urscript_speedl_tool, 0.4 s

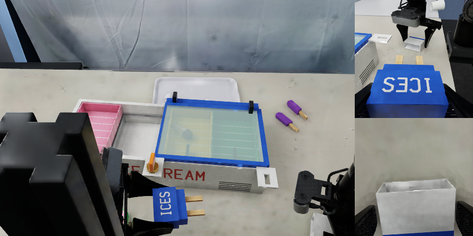R 293 571 310, -3 100 2, 36 -1 93, 78. L -24 464 294, 96 27 11, 10 4 -99, 63. Camera 592, 0 66 75, 100 0 0

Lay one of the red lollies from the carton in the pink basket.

speedl(in_tool([0.041, -0.014, -0.133, 0.01, 0.06, -0.07]), a=5) # right
rq_move(159) # right
speedl(in_tool([0.000, 0.000, 0.000, 0.00, 0.00, 0.00]), a=5) # left
rq_move(197) # left
